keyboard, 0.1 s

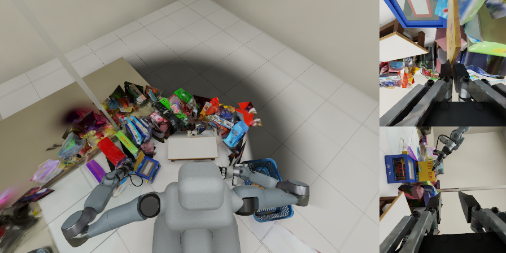R 90 1278 346, -99 0 14, 0 -100 0, 30. L -423 1375 437, 31 64 70, -92 1 40, 4. Camera 1647, 0 88 47, 100 1 0

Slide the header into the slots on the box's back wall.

L> x4
